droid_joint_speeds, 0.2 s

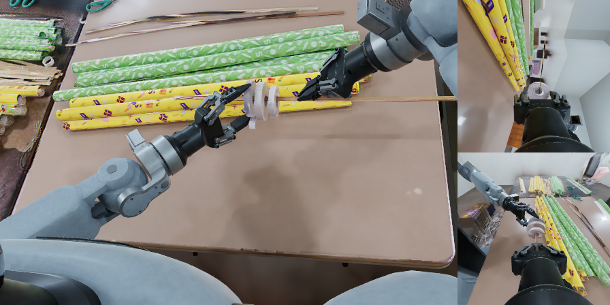R joints -24 46 -15 84 18 -19 -72, 493 -102 160, 3 75 -66, 100 -4 0, 6. L joints 63 -48 13 -103 -130 1 4, 497 -3 149, 71 -69 -13, 18 -1 98, 70. Camera -4 -202 845, 46 27 -84, 13 -96 -24

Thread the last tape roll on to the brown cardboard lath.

[0.00, 0.00, 0.00, 0.00, 0.00, 0.00, 0.00, 1.00, 0.00, 0.00, 0.00, 0.00, 0.00, 0.00, 0.00, 0.43]
